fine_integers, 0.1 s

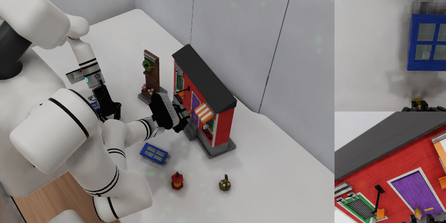R 426 -12 103, 87 19 -46, -8 -86 -50, 21. L 264 145 18, -4 -64 -77, 100 -6 0, 9. Camera -104 -627 989, 41 54 -73, 80 -60 0
42590,-1234,10292,-23382,4602,-13269,2054,26404,14505,1842,18842,17686,-6767,948

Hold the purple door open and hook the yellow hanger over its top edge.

42613,-1286,10312,-23369,4594,-13296,1956,26417,14477,3428,18855,17685,-6770,578
